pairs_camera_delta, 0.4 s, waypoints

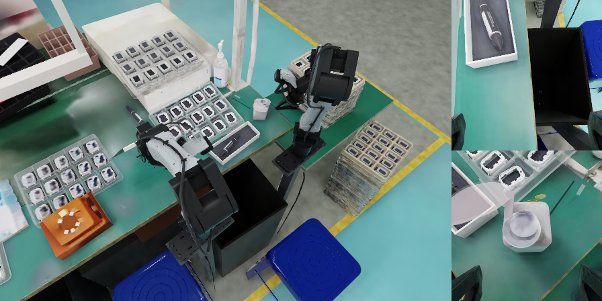R 198 -194 1092, -71 35 61, 5 -84 54, 79. L -85 42 918, 52 16 84, 53 71 -46, 98. Camera 912, 0 -54 -84

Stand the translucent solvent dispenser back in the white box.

R: position x=-55 y=+32 z=+50 rotation rx=-0.2 ry=-0.1 rz=-0.8 grip=+1 | L: position x=+0 y=+0 z=+0 rotation rx=+0.0 ry=+0.1 rz=+0.1 grip=+1
